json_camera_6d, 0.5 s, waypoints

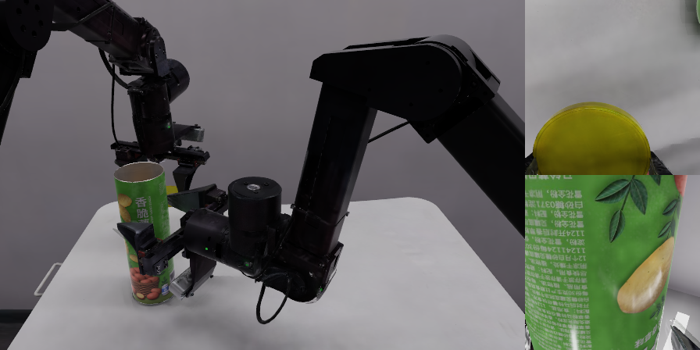R -160 53 603, -86 -22 46, -51 37 -78, 86. L -167 29 736, 4 86 50, 94 14 -32, 70. Camera 447, 0 -91 -42
{"right": {"position": [-0.160, 0.053, 0.603], "rotation": [0.003, 0.904, 0.428, -0.512, 0.369, -0.776], "gripper": 0.086}, "left": {"position": [-0.167, 0.029, 0.736], "rotation": [0.347, -0.482, 0.805, 0.937, 0.142, -0.319], "gripper": 0.070}}

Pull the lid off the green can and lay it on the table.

{"right": {"position": [-0.159, 0.072, 0.612], "rotation": [0.022, 0.906, 0.422, -0.511, 0.373, -0.774], "gripper": 0.088}, "left": {"position": [-0.167, 0.108, 0.780], "rotation": [0.355, -0.502, 0.789, 0.934, 0.155, -0.322], "gripper": 0.030}}
